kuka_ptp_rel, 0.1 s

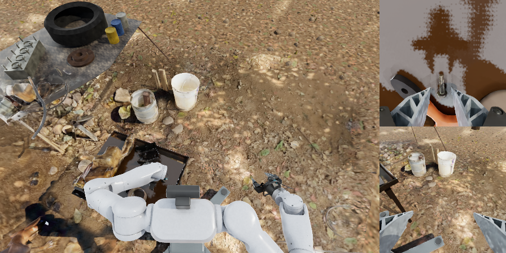R joints 5 50 -32 -120 50 7 33, 247 -406 247, 75 28 -60, 36 -93 1, 82. L joints 52 -39 -8 -106 40 53 -75, 275 232 31, 4 26 -96, -99 17 0, 28. Camera -89 -24 1336, 52 1 -86, 1 -100 0

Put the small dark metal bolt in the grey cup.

L: PTP_REL {A1 0.25, A2 -0.27, A3 -0.06, A4 0.45, A5 -0.06, A6 0.06, A7 0.29}
L: GRIP(22.3)
